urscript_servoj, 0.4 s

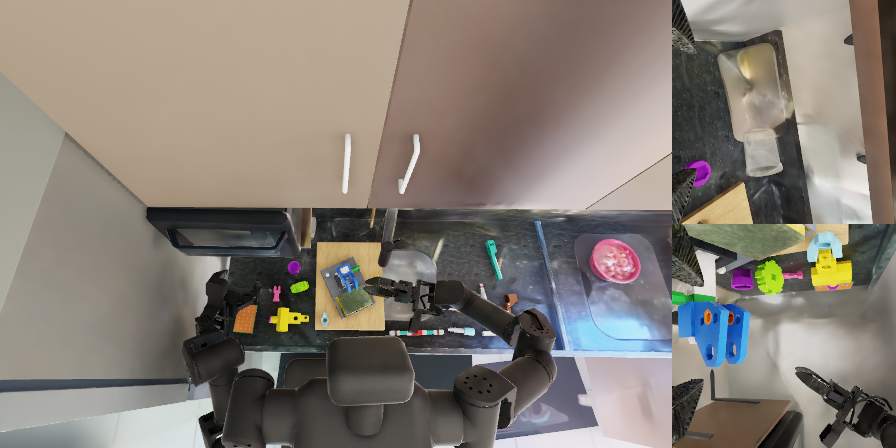R joints -43 -54 83 -87 54 -30 -41, 361 -40 149, 20 98 -2, 3 1 100, 82. L joints 21 11 30 -155 -6 72 -48, 380 338 226, 80 -19 -56, -25 -97 -2, 95. Camera 77 58 1347, 39 -1 -92, 0 -100 1
servoj([-0.7473, -0.9485, 1.4489, -1.5223, 0.9437, -0.5284, -0.7197]) # right
rq_move(34) # right
servoj([0.3653, 0.1955, 0.5302, -2.7030, -0.1099, 1.2628, -0.8464]) # left
rq_move(0) # left

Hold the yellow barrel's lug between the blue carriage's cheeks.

servoj([-0.6715, -1.1732, 1.4665, -1.8417, 0.5943, -0.4809, -0.3900]) # right
rq_move(73) # right
